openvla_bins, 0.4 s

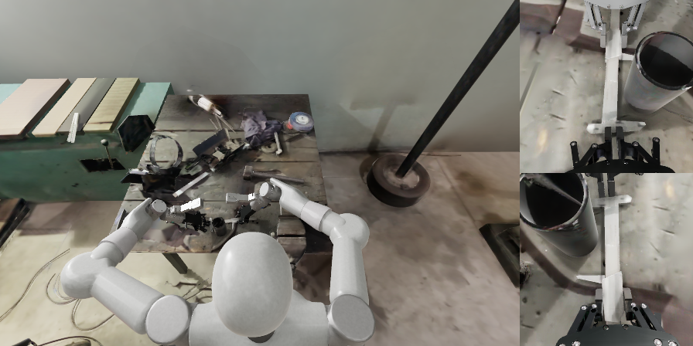R -102 218 1184, -60 55 59, -11 -78 61, 24. L -246 237 1175, 71 32 63, 20 77 -61, 5. Camera 1081, -2 -62 -79

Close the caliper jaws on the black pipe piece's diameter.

119 132 124 128 128 128 0 128 129 129 128 128 128 19
